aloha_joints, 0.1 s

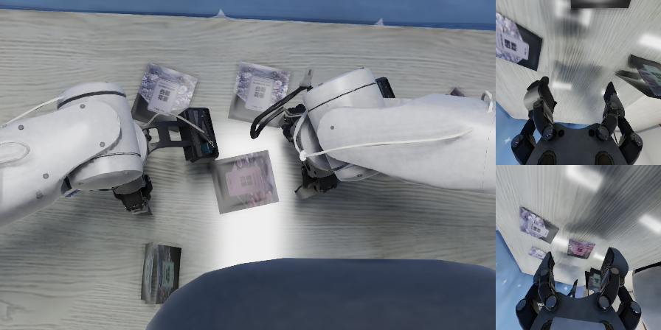R joints 2 -67 -26 -95 142 30 -47, 364 -32 77, 6 15 -99, -89 -44 -12, 92. L joints 33 -44 -10 -103 35 -16 -75, 326 191 59, -1 -1 -100, -96 -29 1, 93. Camera 184 30 1030, 17 1 -99, 5 -100 0
[0.567, -0.773, -0.176, -1.801, 0.615, -0.272, -1.302, 0.77, 0.033, -1.175, -0.462, -1.651, 2.484, 0.530, -0.818, 0.77]

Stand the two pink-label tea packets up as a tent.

[0.525, -0.837, -0.142, -1.772, 0.592, -0.236, -1.316, 0.77, 0.070, -1.072, -0.478, -1.672, 2.354, 0.619, -0.691, 0.78]
